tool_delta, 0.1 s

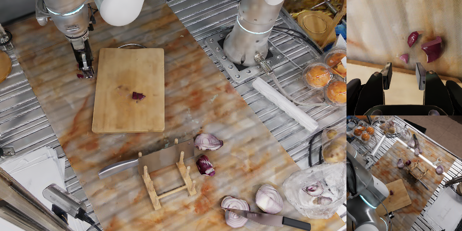R -244 954 651, 1 100 1, -22 0 97, 37. Camera 999, 4 89 46, 100 -4 0

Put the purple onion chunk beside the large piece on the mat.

R503500494501501500501
